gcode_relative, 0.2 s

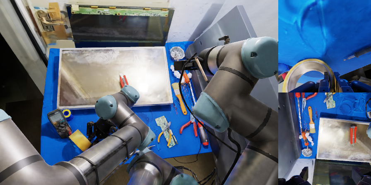R 382 -284 412, 49 2 -87, -1 100 1, 87. L 245 92 45, -42 61 -67, -82 -57 0, 14. Camera 77 6 975, 37 -17 -91, -19 -98 10

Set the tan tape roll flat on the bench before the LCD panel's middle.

T2 G91 G1 X-0.7 Y-3.9 Z12.9 A-1.1 B-0.3 C-0.5 S0.2
